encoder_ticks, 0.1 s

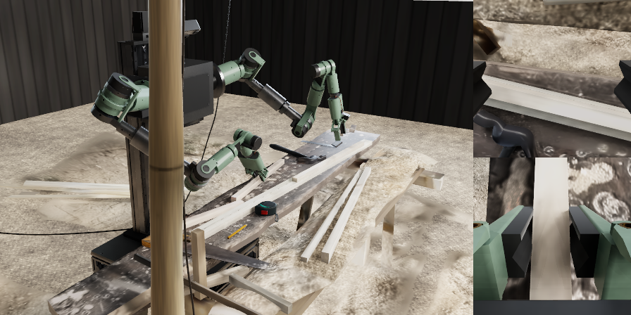R joints 149 -108 -143 -73 54 69 -14, 204 240 18, -8 63 -77, 99 12 -1, 23. L joints 42 70 -89 -109 -31 143 -37, 462 528 176, 19 10 -98, 13 -99 -8, 75. Camera 1229 -1488 845, -52 78 -34, 83 55 0
3747,821,422,1216,2663,2837,1885,23,2529,2850,1033,802,1692,3679,1626,75

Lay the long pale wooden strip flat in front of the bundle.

3775,838,452,1173,2678,2884,1908,0,2529,2850,1033,802,1692,3679,1626,75
